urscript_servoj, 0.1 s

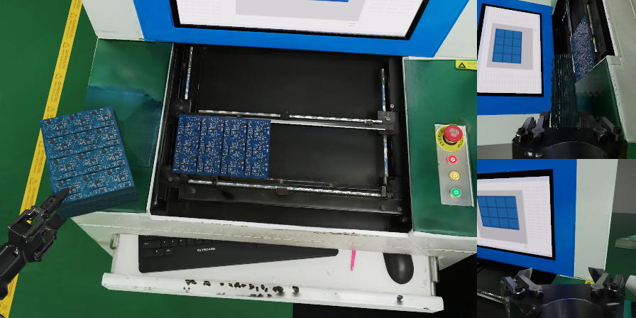R joints -91 21 81 102 67 -35 -30, 536 -453 203, 89 36 -26, 37 -93 -1, 88. L joints 33 36 36 -136 1 -11 -30, 400 288 110, 86 -44 -26, -27 5 -96, 39. Camera 142 -22 964, 38 2 -93, 6 -100 0
servoj([-1.5957, 0.3622, 1.4146, 1.7779, 1.1678, -0.6042, -0.5300]) # right
rq_move(0) # right
servoj([0.5838, 0.6351, 0.6271, -2.3679, 0.0240, -0.1899, -0.5315]) # left
rq_move(141) # left

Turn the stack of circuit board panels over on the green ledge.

servoj([0.6129, 0.4387, 0.8294, -2.3149, 0.2499, -0.0126, -0.8078]) # left
rq_move(255) # left
